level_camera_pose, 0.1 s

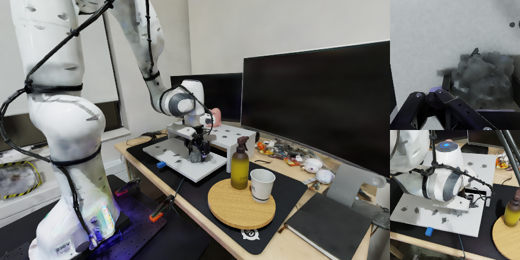R -9 383 693, 0 100 3, -70 -2 71, 75. Camera 449, -2 33 94, 100 5 0
R498596423500600503430498571075

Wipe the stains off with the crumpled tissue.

R498599414500600500430500572036
